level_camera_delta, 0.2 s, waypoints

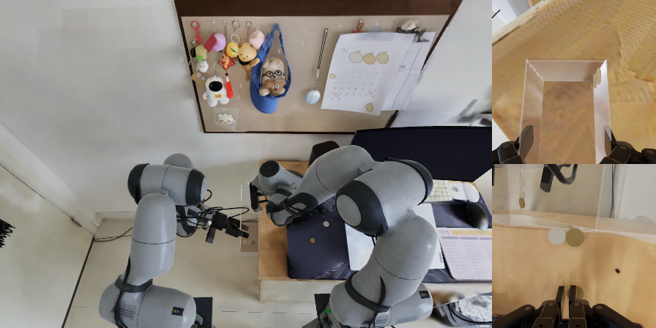R 99 1145 542, 12 99 5, -7 -4 100, 10. L -25 1232 467, 92 29 -28, -2 72 69, 81. Camera 1159, -2 83 56, 100 3 0

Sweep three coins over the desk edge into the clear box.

R475517493495505504501 L500500500500500500460
